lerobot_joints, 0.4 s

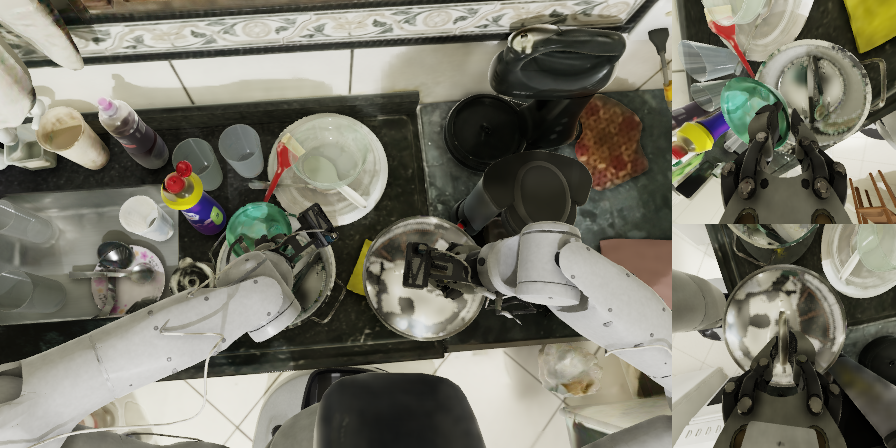R joints 40 -34 -11 -114 26 -26 71, 345 -105 218, 5 49 -87, 100 -9 0, 13. L joints 106 50 -135 -126 -27 13 -59, 368 162 198, 39 1 -92, -74 -59 -32, 10. Camera 221 54 1073, 23 1 -97, 5 -100 0
{"right_j1.pos": 40.2, "right_j2.pos": -33.6, "right_j3.pos": -10.6, "right_j4.pos": -113.9, "right_j5.pos": 25.5, "right_j6.pos": -26.4, "right_j7.pos": 70.5, "right_grip.pos": 11, "left_j1.pos": 105.9, "left_j2.pos": 50.4, "left_j3.pos": -135.1, "left_j4.pos": -126.1, "left_j5.pos": -26.8, "left_j6.pos": 13.0, "left_j7.pos": -59.1, "left_grip.pos": 9}

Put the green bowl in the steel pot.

{"right_j1.pos": 40.2, "right_j2.pos": -33.6, "right_j3.pos": -10.6, "right_j4.pos": -113.9, "right_j5.pos": 25.5, "right_j6.pos": -26.4, "right_j7.pos": 70.5, "right_grip.pos": 0, "left_j1.pos": 113.3, "left_j2.pos": 51.3, "left_j3.pos": -129.0, "left_j4.pos": -136.5, "left_j5.pos": -20.2, "left_j6.pos": 25.8, "left_j7.pos": -47.0, "left_grip.pos": 0}
